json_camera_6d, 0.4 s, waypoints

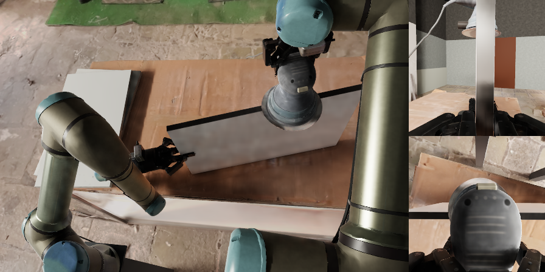R 208 -162 712, 16 45 88, -98 20 7, 75. L -46 51 994, 97 -21 -9, 15 87 -46, 20. Camera 1073, -16 -45 -88
{"right": {"position": [0.208, -0.162, 0.712], "rotation": [0.147, 0.871, -0.469, -0.976, 0.205, 0.074], "gripper": 0.075}, "left": {"position": [-0.046, 0.051, 0.994], "rotation": [-0.181, -0.437, -0.881, 0.147, 0.874, -0.464], "gripper": 0.020}}

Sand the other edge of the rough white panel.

{"right": {"position": [0.235, -0.167, 0.711], "rotation": [0.147, 0.870, -0.472, -0.975, 0.206, 0.077], "gripper": 0.035}, "left": {"position": [-0.046, 0.051, 0.994], "rotation": [-0.181, -0.437, -0.881, 0.147, 0.874, -0.464], "gripper": 0.000}}
